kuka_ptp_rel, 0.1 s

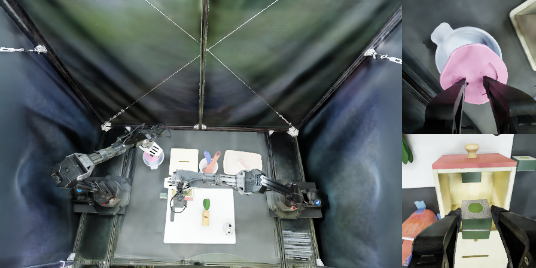R joints -3 46 -53 0 96 -92, 31 84 141, 1 0 -100, 0 100 0, 34. L joints 44 -8 33 2 58 -16, 212 262 117, 8 -4 -100, -51 -86 0, 22. Camera -212 11 1236, 44 -1 -90, 2 -100 2

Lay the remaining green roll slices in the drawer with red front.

R: PTP_REL {A1 -0.13, A2 0.02, A3 0.37, A4 -0.01, A5 -0.36, A6 -0.14}
R: GRIP(21.6)
L: PTP_REL {A1 0.03, A2 0.26, A3 0.28, A4 0.23, A5 -0.48, A6 -0.41}
L: GRIP(10.7)
